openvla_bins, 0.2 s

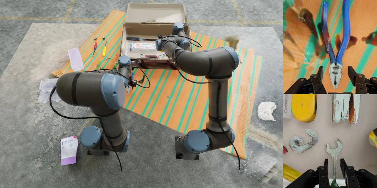R 257 -311 1314, 1 48 88, 99 -12 5, 31. L -101 -49 1181, 1 48 88, 100 5 -4, 60. Camera 1034, -1 -48 -88

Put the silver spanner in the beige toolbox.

128 128 128 128 128 128 13 128 129 128 128 128 128 162
